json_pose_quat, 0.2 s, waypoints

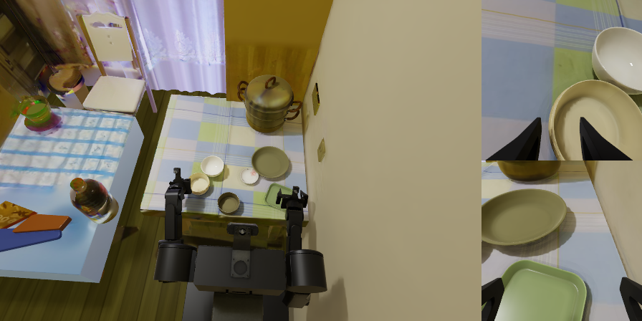R 442 -230 100, 92 0 -39, -1 -100 -1, 99. L 474 294 89, 80 -10 -59, 0 -98 18, 33. Camera -175 12 1317, 54 1 -84, 6 -100 3
{"right": {"position": [0.442, -0.230, 0.100], "rotation": [0.003, -0.833, 0.008, -0.553], "gripper": 0.099}, "left": {"position": [0.474, 0.294, 0.089], "rotation": [0.078, 0.892, 0.040, 0.443], "gripper": 0.033}}

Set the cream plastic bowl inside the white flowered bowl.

{"right": {"position": [0.443, -0.230, 0.102]}, "left": {"position": [0.475, 0.297, 0.090], "rotation": [0.076, 0.892, 0.039, 0.444], "gripper": 0.032}}
